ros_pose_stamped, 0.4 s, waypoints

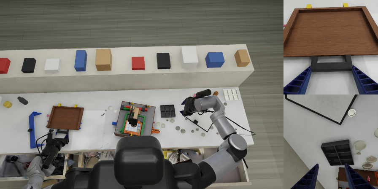R 457 -322 115, 25 21 -94, -94 27 -19, 50. L 344 498 12, 84 -9 -54, -11 -99 0, 76. Camera -1 -26 1341, 42 -2 -91, -4 -100 1
right_pose: {position: {x: 0.4569, y: -0.3221, z: 0.1151}, orientation: {x: -0.602, y: 0.780, z: 0.006, w: 0.168}}
right_gripper: {position: 0.0495}
left_pose: {position: {x: 0.3440, y: 0.4984, z: 0.0121}, orientation: {x: 0.877, y: -0.045, z: 0.478, w: 0.027}}
left_gripper: {position: 0.0758}

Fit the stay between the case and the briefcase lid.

right_pose: {position: {x: 0.4691, y: -0.3748, z: 0.1095}, orientation: {x: -0.731, y: 0.658, z: -0.128, w: 0.128}}
right_gripper: {position: 0.0496}
left_pose: {position: {x: 0.3443, y: 0.4985, z: 0.0121}, orientation: {x: 0.876, y: -0.045, z: 0.479, w: 0.027}}
left_gripper: {position: 0.0348}
